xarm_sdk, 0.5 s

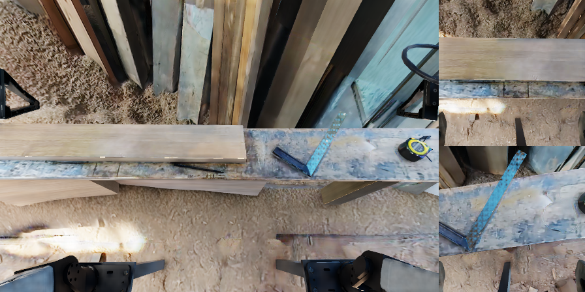R 284 -399 271, 41 -3 -91, -14 -99 -3, 98. L 277 355 314, 49 -1 -87, 0 -100 1, 98. Camera 62 -2 562, 47 -1 -88, -1 -100 0
right.set_servo_cartesian([284.3, -399.5, 271.1, -178.0, -24.0, -8.8])
right.set_gripper_position(850)
left.set_servo_cartesian([277.5, 354.6, 314.4, 179.6, -29.3, 0.0])
left.set_gripper_position(850)

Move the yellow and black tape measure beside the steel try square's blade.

right.set_servo_cartesian([314.1, -521.7, 165.3, -176.4, -7.3, -39.1])
